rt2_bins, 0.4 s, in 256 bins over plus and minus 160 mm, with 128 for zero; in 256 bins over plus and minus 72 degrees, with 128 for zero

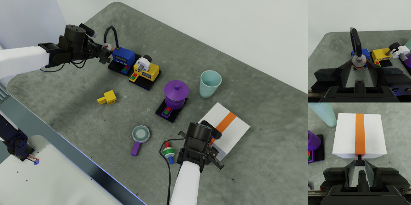R 389 -235 74, 56 -9 -82, -15 -99 0, 26. L 476 286 153, 81 -2 -59, -3 -100 0, 44. Camera 80 -241 821, 40 29 -87, 59 -81 0

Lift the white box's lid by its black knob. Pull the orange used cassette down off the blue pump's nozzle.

0 134 127 145 128 125 128 212 128 128 122 128 129 128 165
